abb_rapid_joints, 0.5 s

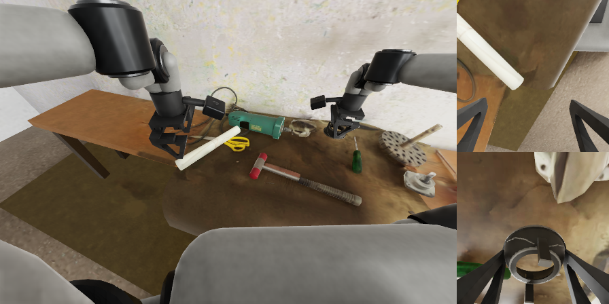R joints 40 130 70 -116 40 49 -76, 498 -301 59, 1 0 -100, 95 -32 1, 62. L joints -87 80 -69 -142 11 52 -78, 356 179 153, 3 0 -100, -100 1 -3, 89. Torso joints 200. Base. Camera 62 61 411, 70 2 -72, -1 -100 -3
T_ROB_R: MoveAbsJ [40.3,129.6,70.4,-115.7,40.4,48.8,-76.1], vmax, fine, tool0;
T_ROB_R: g_MoveTo 61.8;
T_ROB_L: MoveAbsJ [-87.0,80.1,-69.4,-142.1,11.1,51.8,-77.9], vmax, fine, tool0;
T_ROB_L: g_MoveTo 89.3;
Set_torso [200.0];
Set_base [0.0,0.0,0.0];

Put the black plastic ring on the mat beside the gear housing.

T_ROB_R: MoveAbsJ [41.9,132.4,66.1,-113.9,44.3,46.4,-70.4], vmax, fine, tool0;
T_ROB_R: g_MoveTo 57.6;
